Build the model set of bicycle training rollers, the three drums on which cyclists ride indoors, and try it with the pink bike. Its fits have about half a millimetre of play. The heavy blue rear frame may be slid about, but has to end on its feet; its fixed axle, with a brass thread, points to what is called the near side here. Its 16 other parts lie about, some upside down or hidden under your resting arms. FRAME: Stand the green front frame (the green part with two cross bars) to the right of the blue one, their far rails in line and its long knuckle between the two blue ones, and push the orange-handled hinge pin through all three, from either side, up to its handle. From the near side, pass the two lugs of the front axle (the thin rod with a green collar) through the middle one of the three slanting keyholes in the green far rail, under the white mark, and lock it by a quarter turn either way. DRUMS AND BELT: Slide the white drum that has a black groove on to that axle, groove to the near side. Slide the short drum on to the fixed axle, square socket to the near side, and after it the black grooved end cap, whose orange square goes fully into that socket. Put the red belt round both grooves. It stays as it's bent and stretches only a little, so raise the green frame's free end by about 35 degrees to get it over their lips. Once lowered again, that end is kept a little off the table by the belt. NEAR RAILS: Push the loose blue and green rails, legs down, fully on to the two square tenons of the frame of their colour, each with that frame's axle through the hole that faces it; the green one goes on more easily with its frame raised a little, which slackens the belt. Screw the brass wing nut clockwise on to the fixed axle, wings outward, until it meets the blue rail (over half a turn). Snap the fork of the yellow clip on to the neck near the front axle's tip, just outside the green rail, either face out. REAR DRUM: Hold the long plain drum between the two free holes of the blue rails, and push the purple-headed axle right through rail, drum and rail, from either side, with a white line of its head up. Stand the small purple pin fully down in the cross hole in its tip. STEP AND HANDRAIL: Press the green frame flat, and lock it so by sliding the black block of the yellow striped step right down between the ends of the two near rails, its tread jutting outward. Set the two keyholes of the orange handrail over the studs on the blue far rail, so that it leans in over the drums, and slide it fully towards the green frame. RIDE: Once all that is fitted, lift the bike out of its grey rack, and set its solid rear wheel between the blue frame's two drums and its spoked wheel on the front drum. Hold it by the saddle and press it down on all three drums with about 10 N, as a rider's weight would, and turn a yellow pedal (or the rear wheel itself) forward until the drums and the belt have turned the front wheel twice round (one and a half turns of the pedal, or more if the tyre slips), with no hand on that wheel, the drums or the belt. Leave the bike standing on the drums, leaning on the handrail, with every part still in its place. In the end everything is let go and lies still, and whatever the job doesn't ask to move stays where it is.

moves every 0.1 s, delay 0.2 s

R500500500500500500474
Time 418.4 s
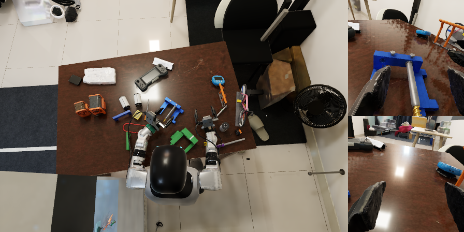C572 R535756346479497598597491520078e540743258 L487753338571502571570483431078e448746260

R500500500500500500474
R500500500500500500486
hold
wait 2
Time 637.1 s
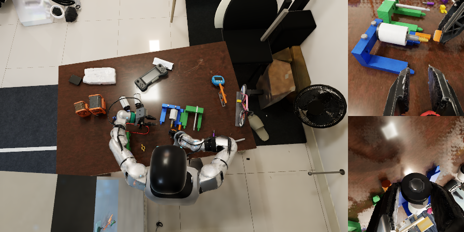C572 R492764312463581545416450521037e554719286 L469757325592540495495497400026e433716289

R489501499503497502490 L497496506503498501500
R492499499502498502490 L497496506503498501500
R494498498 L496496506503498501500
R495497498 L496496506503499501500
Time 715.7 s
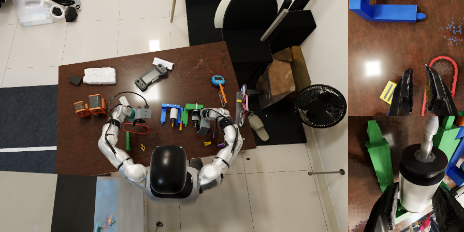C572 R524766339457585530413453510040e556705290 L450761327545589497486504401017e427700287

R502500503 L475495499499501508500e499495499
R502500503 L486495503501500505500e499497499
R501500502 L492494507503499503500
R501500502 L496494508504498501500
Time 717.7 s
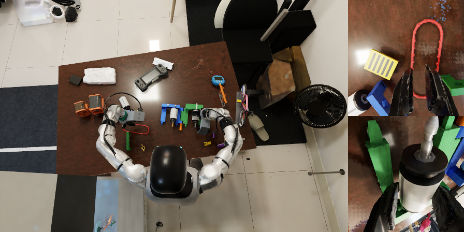C572 R524766339457585530413453510040e556705290 L440761323534594491483496401017e426698286

R501500502 L497503509504499500500
R501500503 L498502510504498500500
R502500503 L498503510504498500500
R502500503 L498501510504498500500
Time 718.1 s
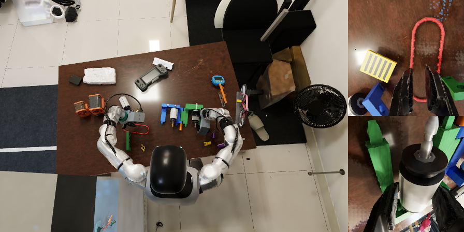C572 R524766339457585530412453510040e556705290 L440764323534594490483496402017e427700287

R501500502 L497497510504498500500
R501500502 L498495510504498500500
R501500502 L498495509503498500500
R501500502 L498495509503498500500
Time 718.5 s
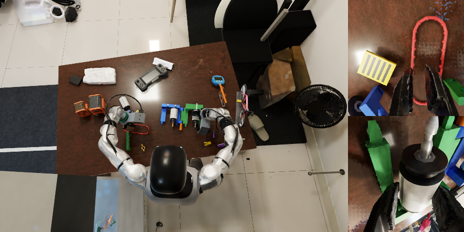C572 R524766339457585530412453510040e556705290 L440766323534594491483496402017e427701287

R501500502 L498495509503498500500
R501500502 L498494508504498500500
R500500502 L498495508504498500500
L498495508503498501500
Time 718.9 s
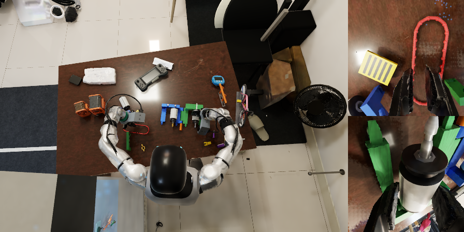C572 R524766339457585530412453510040e556705290 L440766323534594491483497402017e427702288

L497495509503498501500
L496495509503498501500
L496494509504499501500
L497494509504499501500
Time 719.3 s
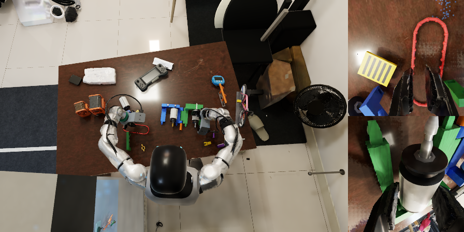C572 R524766339458585531412453510040e556705290 L441766323534593491483497401017e427701287

L497495508503499501500
L496495508503498501500
L496495509503498501500
L496495508503498501500
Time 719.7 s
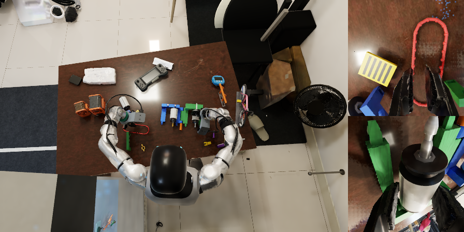C572 R524766339458585531412453510040e556705290 L441766323534593491483497402017e427701287

L496495508504498501500
L496495508504498501500
L496495508503498501500
L496495508503499501500
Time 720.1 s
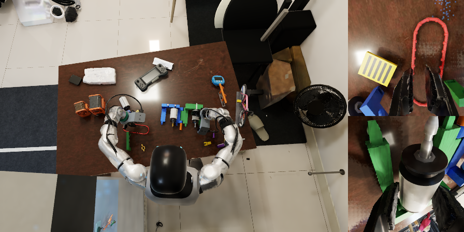C572 R524766339458585531412453510040e556705290 L441766323535593491483497401017e427701287

L496494509503499501500
L496494508503499501500
L496495509503498501500
L497495509504498501500
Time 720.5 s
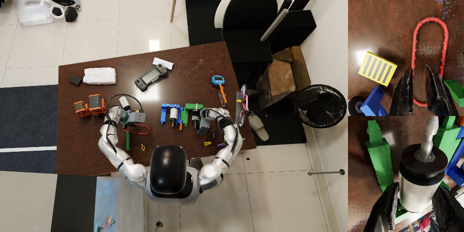C572 R524766339458585531412453510040e556705290 L441766323534593491483497402017e427701287

L496495509504498501500
L497496507503499500500
L497496506
L498497505502499500500
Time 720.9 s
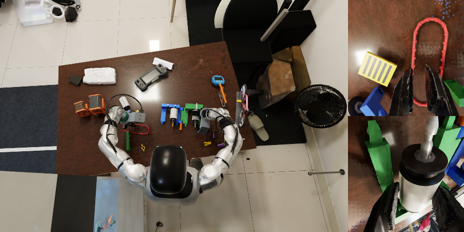C572 R524766339458585531412453510040e556705290 L441766323534593491483497402017e427701287

L499497504
L498498504501499501500
L498498504
L496496507502498501500
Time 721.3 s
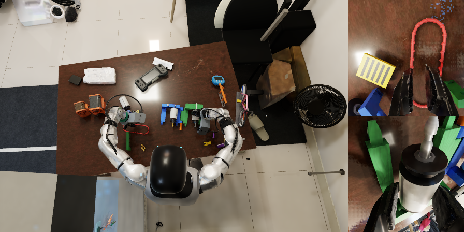C572 R524766339458585531412453510040e556705290 L441766323535593490482496402017e427702287

L495495510504497501500
L494493512505497501500
L494492513505497501500
L494492512505497501500
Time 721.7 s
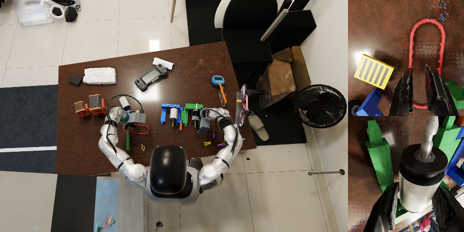C572 R524766339458585531412453510040e556705290 L441766322535593489482495402017e427702287

L496493511505498501500
L498493510504498500500
L497494510504498501500
L496494510504498501500
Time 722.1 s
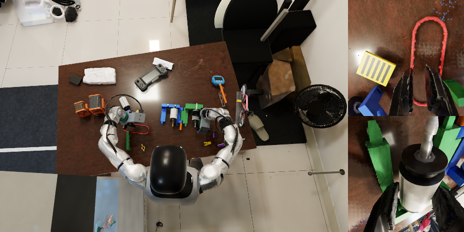C572 R524766339458585531412453510040e556705290 L441766323535593490483496402017e427701287

L497494510504498501500
L497494509504499501500
L497494509504499501500
L496494509503499501500
L496494509503498501500
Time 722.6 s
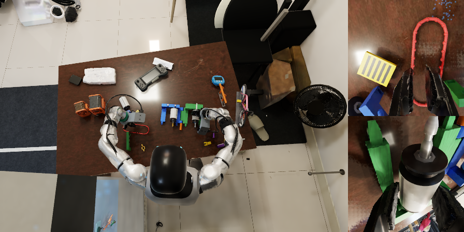C572 R524766339458585531412453510040e556705290 L441766323534593491483496402017e427701287

L496494509504498501500
L497494509504498500500
L497494509504498500500
L496494510504498501500
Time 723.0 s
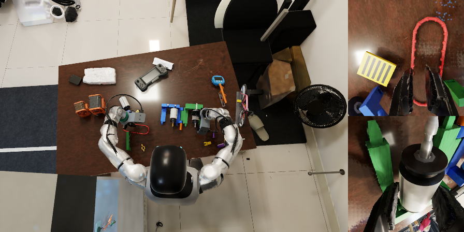C572 R524766339458585531412453510040e556705290 L441766323534593490483496402017e427701287

L497494509503498501500
L497495508503499501500
L498496506
L498497506502499500500
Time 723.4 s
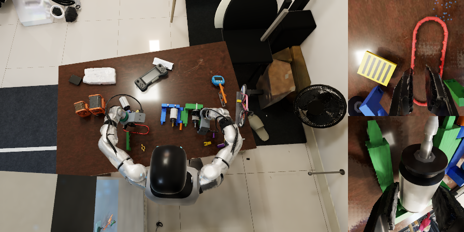C572 R524766339458585531412453510040e556705290 L441766323534594491483496402017e427701287

L498497504
L497497505
L498497504502499500500
L497496508503499501500
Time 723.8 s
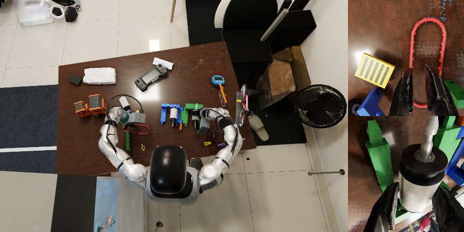C572 R524766339458585531412453510040e556705290 L441766322535593489482495402017e427702287

L495494511504498501500
L495492513505497501500
L495491514505497501500
L496492513505498501500
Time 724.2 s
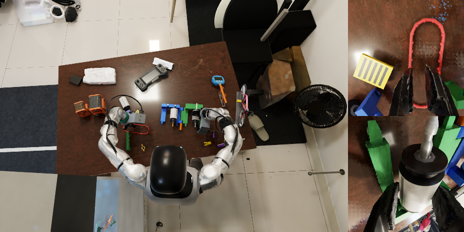C572 R524766339458585531412453510040e556705290 L441766322535593489482495402017e427702287

L496493512504498501500
L497493510504498500500
L498493510504498500500
L498493510504498500500
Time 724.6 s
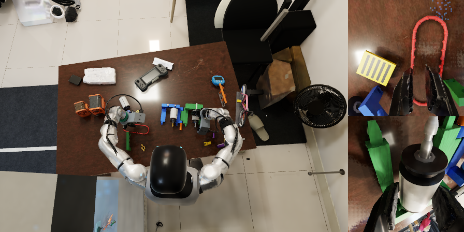C572 R524766339458585531412453510040e556705290 L440766323534594490483496402017e427702287

L498494510504498500500
L498494510504498500500
L498494510504498500500
L498494509504498500500
L498494509504498500500
L499495507503499500500
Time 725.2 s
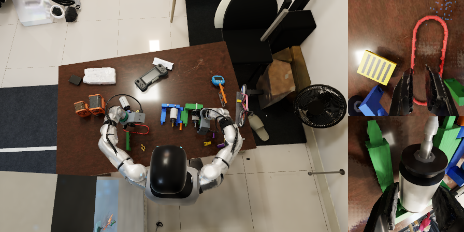C572 R524766339458585531412453510040e556705290 L440766323534594491483497401017e427702287

L499495507
L498495507
L498495507
L499496506
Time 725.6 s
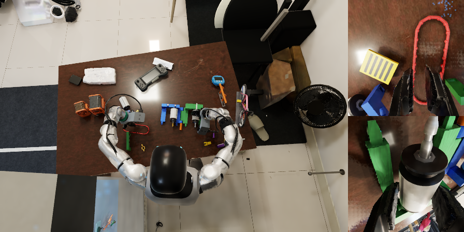C572 R524766339458585531412453510040e556705290 L440765324534594492483498401017e427701287

L499496505
L499496505
L499496505
L498496506
